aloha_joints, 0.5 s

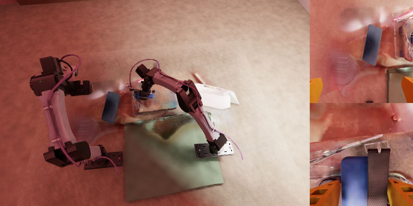R joints 40 145 124 -53 -19 -46, 392 82 18, 0 42 -91, 100 -3 -1, 53. L joints 13 78 98 -83 5 11, 280 359 301, 46 1 -89, 2 -100 0, 93. Camera -161 27 948, 46 -3 -89, -9 -100 -2
[0.229, 1.365, 1.714, -1.447, 0.095, 0.185, 1.00, 0.693, 2.530, 2.171, -0.927, -0.326, -0.801, 0.57]

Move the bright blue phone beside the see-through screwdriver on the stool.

[0.229, 1.365, 1.714, -1.447, 0.095, 0.185, 1.00, 0.693, 2.532, 2.170, -0.914, -0.326, -0.801, 0.37]
